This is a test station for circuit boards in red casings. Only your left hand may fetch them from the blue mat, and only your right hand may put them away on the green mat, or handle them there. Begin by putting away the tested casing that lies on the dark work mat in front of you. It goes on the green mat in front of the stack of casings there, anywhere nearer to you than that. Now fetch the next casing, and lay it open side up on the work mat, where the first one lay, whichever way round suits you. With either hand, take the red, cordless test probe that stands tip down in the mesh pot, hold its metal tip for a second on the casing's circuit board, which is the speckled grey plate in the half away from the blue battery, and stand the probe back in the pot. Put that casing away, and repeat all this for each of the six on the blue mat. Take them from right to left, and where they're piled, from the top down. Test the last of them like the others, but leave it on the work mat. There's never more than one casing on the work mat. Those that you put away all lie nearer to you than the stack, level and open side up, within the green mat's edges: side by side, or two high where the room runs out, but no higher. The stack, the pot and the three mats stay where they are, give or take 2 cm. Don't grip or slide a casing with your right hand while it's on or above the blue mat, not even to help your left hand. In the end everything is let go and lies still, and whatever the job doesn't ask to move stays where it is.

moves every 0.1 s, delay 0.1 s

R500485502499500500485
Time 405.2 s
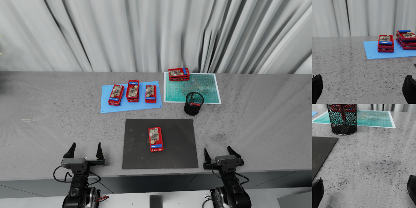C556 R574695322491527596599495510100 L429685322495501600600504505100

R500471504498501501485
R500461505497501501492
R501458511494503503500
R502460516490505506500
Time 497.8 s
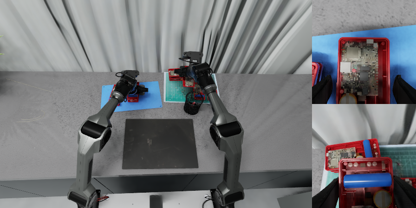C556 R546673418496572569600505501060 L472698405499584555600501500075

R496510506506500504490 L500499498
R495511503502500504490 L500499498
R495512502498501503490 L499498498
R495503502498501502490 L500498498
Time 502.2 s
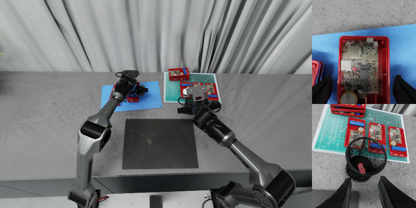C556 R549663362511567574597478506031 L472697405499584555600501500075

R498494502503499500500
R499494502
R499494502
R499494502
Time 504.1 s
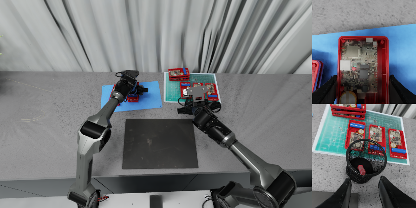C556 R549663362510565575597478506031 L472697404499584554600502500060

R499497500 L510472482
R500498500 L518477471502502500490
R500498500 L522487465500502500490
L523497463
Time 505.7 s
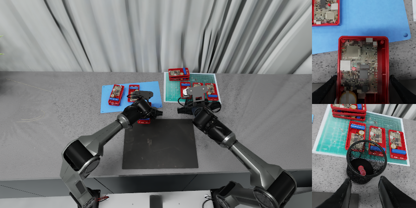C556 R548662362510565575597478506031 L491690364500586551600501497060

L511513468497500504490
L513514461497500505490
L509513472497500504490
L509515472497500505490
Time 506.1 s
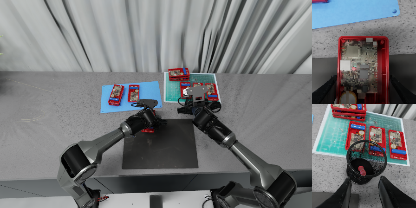C556 R548662362510565575597478506031 L495691353500587549600502496060

L510516469497500505490
L512519462497500506490
L507516473498499505490
L506524478499499505490
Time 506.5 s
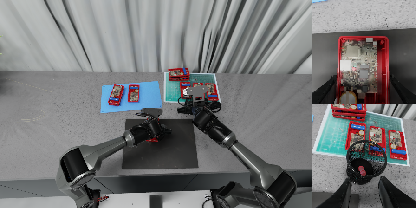C556 R548662362510565576597478506031 L500693343501588548600502495060

L507533480499500505490
L505530485499501505490
L503529492499501505490
L498529498499500506490
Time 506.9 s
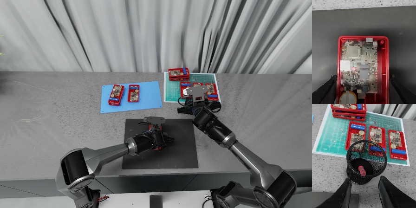C556 R548662362510565576597478506031 L503698336501588548600501495060

L496527499498500507522
L495524498497500508522
L495515498497500508514
L495510499498500508500
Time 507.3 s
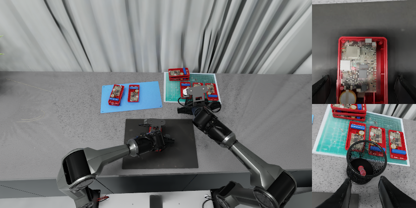C556 R548662362510565576597478506031 L503701336501588548600501496079

L493496503497499507500
L491482506497499505500
L485482518498499505500
L480488529498499504500
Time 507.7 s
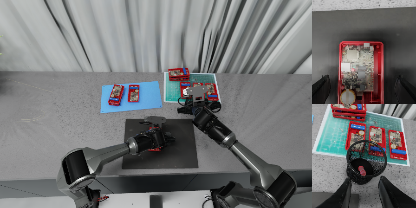C556 R548662362510565576597478506031 L503696337501588548600501496080

L478494537499500504500
L484501526498500505500
L486504527499501504500
L487505531499501504500
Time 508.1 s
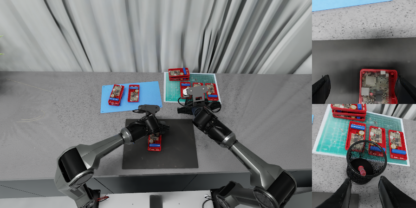C556 R548662362510565576597478506031 L497690347501587549600501497080

L484506538499501503500
L489509530499500503500
L489509530
L488507533499501502500
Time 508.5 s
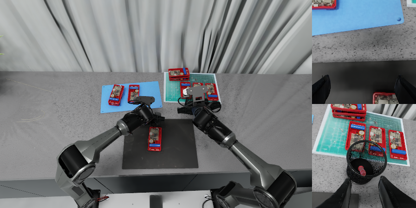C556 R548662362510565576597478506031 L492688357501587550600500498080

L486505539500501502500
L488506531
L489506532500501501500
L488505534500501501500
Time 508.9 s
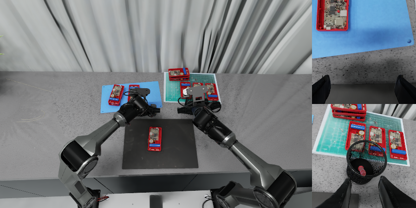C556 R548662362510565576597478506031 L486686368500586552600500499080

L487503540500501500500
L489505532
L488505532500501501500
L486504534
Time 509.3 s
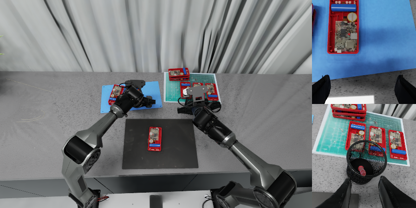C556 R548662362510565576597478506031 L481685378501585553600499499080

L485503536500500501500
L487505529
L490506524
L493505521498501500500
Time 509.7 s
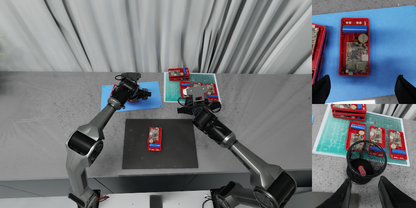C556 R548662362510565576597478506031 L475683389500584555600500500080

L495505520
L496505517499501499500
L496505515
L497505512
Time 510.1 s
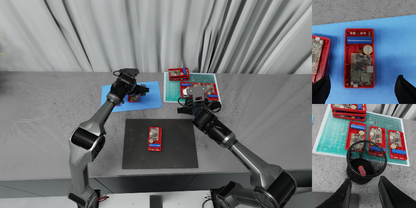C556 R548662362510565576597478506031 L474682394501584555600499500080

L500505509
L500505508
L500505509
L500505510500501499500
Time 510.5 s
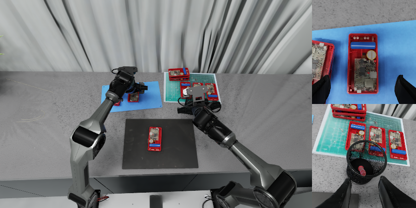C556 R548662362510565576597478506031 L472682396501584555600499500080

L499505510
L500505508
L502505507
L504505505
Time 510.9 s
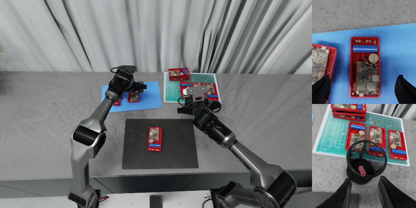C556 R548662362510565576597478506031 L471682397500583555600499500080

L504505505
L504505505
L504505505
L504505504
L504504504
L504505504
L504505504
L504505504
L504505504
L504505504
L504503504
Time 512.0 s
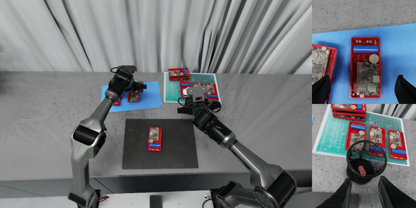C556 R548662362510565576597478506031 L471683398501584555600499500080

L502501504
L501500503
L501499502
L501499501
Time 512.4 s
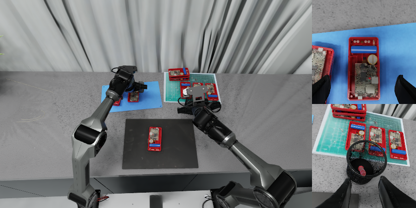C556 R548662362510565576597478506031 L472684398501584554600499500080

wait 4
R498505505497498501500
R497510510493496501500
R497517515489492502500
R497524518485491502500
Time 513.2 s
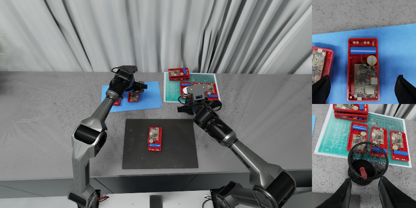C556 R548662364507567574598480509031 L472683399502584555600498499080

R498530516487492502500
R498533514490495502500
R498528511495498502500
R498523509497499502500
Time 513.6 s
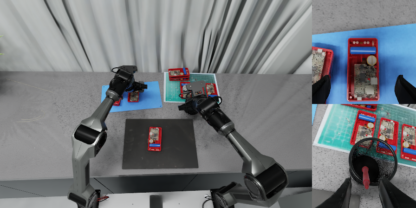C556 R548669369502575566597481518031 L472683399502584555600498499080

R498517504497500502470
R499512502498500502470
R499509500498500502484
R499508499498500502500
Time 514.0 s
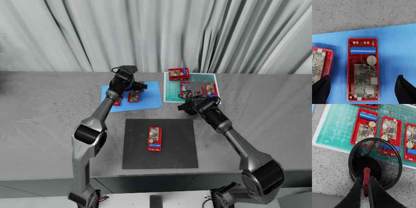C556 R548672371502575566597482519006 L472683399502584555600498499080

R499508499498500502500
R499508499497500502500
R499491496498500502496
R499474494
R501454489502499504496
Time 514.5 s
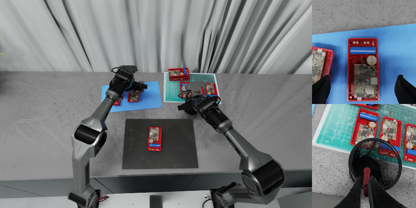C556 R548671371502575566596481519006 L472683399502584555600498499080

R503441484505497506496
R499439476509494508496
R496440472511493509496
R485463468507492510496
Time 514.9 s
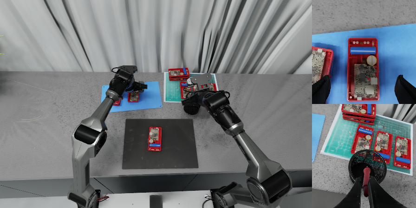C556 R549653366497570571597483520006 L472683399502584555600498499080

R473483466501492510496
R466499466497492509496
R463511467494493509496
R463516469492493509496
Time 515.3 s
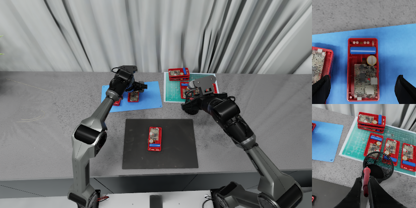C556 R543644356486566574596490527006 L472683399502584555600498499080

R463518470491493509496
R471515478493494507496
R470518479492495506496
R467521478490495506496
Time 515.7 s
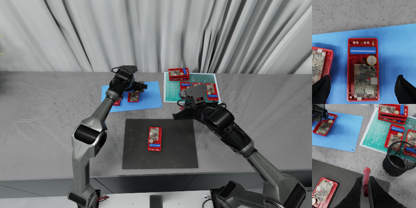C556 R534648347477569568594498534006 L472683399502584555600498499080

R462525475489494506496
R468523480490495504496
R467526481489496502496
R465528481489496501496
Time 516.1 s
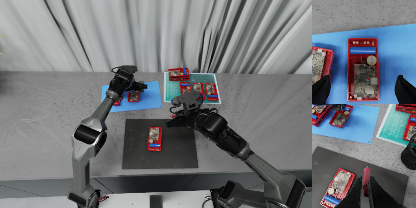C556 R525651341471572563592504538006 L472683399502584555600498499080

R465529480488497501496
R471524483490497501496
R476522487491499499496
R479520490493500498496
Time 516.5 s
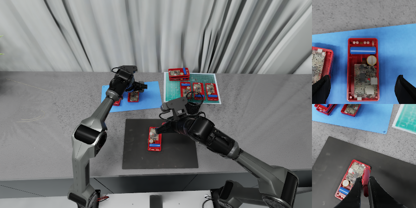C556 R516657336468577556591508541006 L472683399502584555600498499080

R480518491493500498496
R483514494495500498496
R487511495495500499496
R491509496496500499496
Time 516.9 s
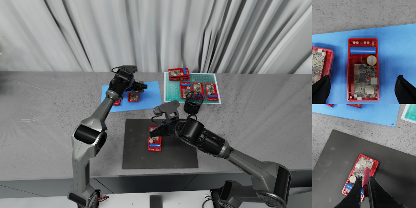C556 R511661333470580552591508541006 L472683399502584555600498499080

R494510497496500498496
R494512497496501498496
R495515498496501497496
R495515498497501497496
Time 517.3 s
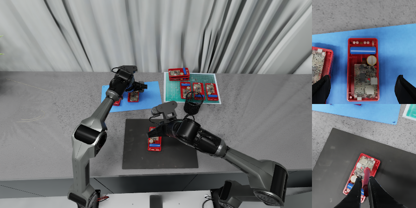C556 R509663333472581551592507539006 L472683399502584555600498499080

R496512498497500498496
R497510497497500498496
R498509497497500499496
R498509497497500499496
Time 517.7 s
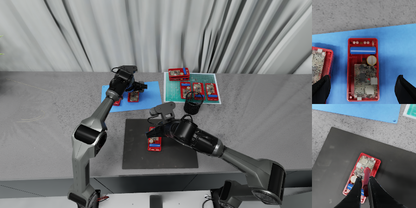C556 R509664333473581551592506539006 L472683399502584555600498499080

R499508497497500499496
R498508497497500499496
R498508497497500499496
R499508497497500499496
R499508497497500499496
R498508497497500499496
R498508497497500499496
R498508497497500499496
R498508497497499499496
R499517498
R499526498
R499528497
R499523498499500501496
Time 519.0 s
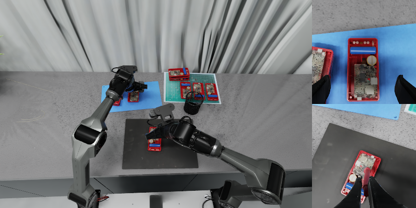C556 R509667333473582551592506540006 L472683399502584555600498499080

R499519499
R498518499
R497515500497500498496
R497513500497500498496
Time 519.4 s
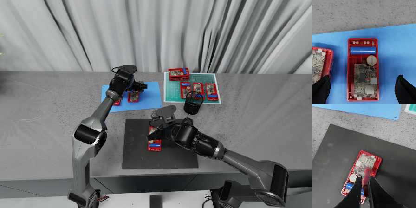C556 R509668333471581552592507539006 L472683399502584555600498499080

R497512500497500498496
R497512500497500498496
R497512500497500498496
R497512500497500498496
R497512500497500498496
R497511500497500498496
R498511499497500498496
R498511499498500498496
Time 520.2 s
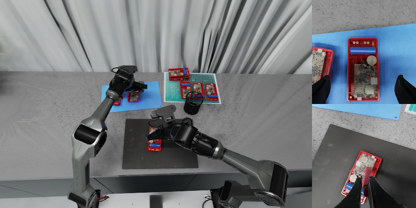C556 R509667333472581552592507539006 L472683399502584555600498499080

R500499498498499500496
R502486496498498502496
R515474504501498503496
R528463512503498505496
R541458521507498505496
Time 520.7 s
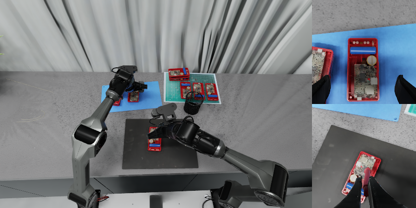C556 R511664334471581551591508540006 L472683399502584555600498499080

R545457525510498505496
R541464523511498504496
R535469521510499503496
R530471521510499504496
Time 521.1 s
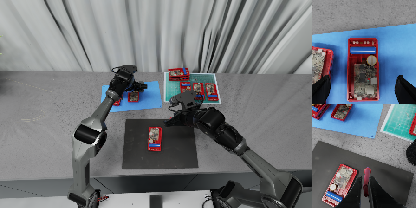C556 R526653343470575558591506540006 L472683399502584555600498499080

R517477514508499504496
R516477515508499504496
R519476518509500504496
R525473523510500503496
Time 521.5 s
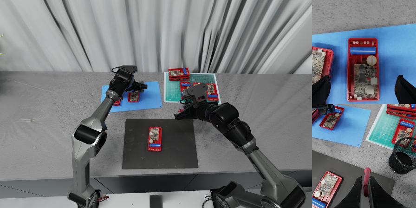C556 R537649350472572564592502539006 L472683399502584555600498499080

R516477516509499504496
R515481519508499503496
R517485524507500502496
R522486530507501501496
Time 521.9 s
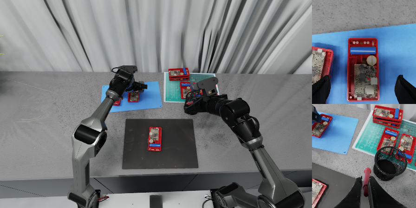C556 R544645355474569568593498538006 L472683399502584555600498499080

R512489524505500502496
R505504522501500503496
R501516522498500503496
R500521522498500503496
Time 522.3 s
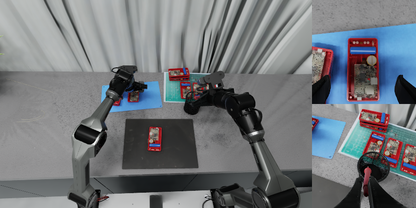C556 R552646362478569569593494536006 L472683399502584555600498499080

R496529521495499502496
R492533519492499502496
R489533518491499502496
R490534515493499503496
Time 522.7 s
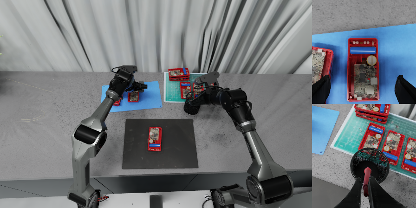C556 R552657368481576563593493536006 L472683399502584555600498499080

R491534511496500504496
R491527507499500505496
R492519505501500506496
R492507503502500506528
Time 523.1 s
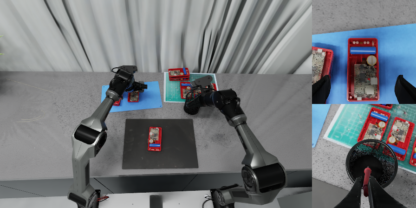C556 R552670371483580557593494537006 L472683399502584555600498499080

R492499502502500506528
R493496501502500506519
R493496500501500505500
R493496500501500505500
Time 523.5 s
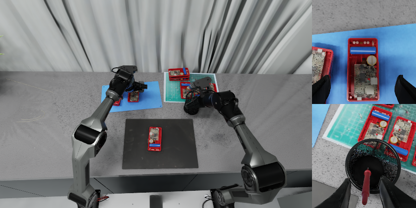C556 R552671372482580557593494537033 L472683399502584555600498499080

R494496500501500505500
R493496500501500506500
R495481492502500506500
R498466484502500506500
R489467473500501505500
R478473465499503504500
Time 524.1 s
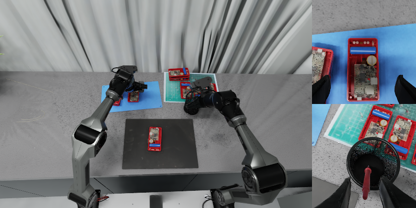C556 R552669370482580557593495537033 L472683399502584555600498499080

R474484467498503504500
R471496470496504504540
R470505471495505504540
R467511469494506503537
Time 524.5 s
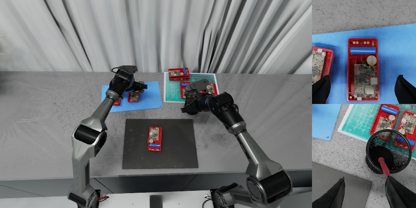C556 R545665361484582555594495535057 L472683399502584555600498499080

R475510475495505503518
R476512477495505502507
R475516477494506502500
R470521474493506501500
